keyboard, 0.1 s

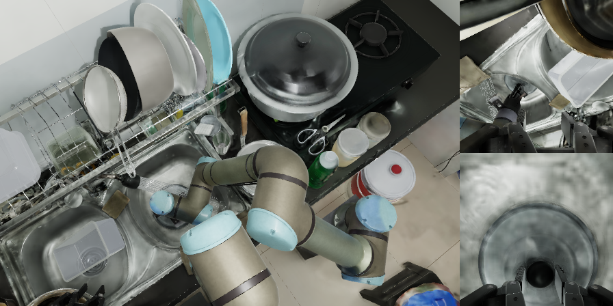R -225 1373 306, -6 98 19, -82 6 -57, 39. L -373 1035 -3, 14 76 63, -99 8 13, 45. Camera 1264, 0 93 36, 100 0 0

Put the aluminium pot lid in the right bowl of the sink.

R> r4 z9 L> x1
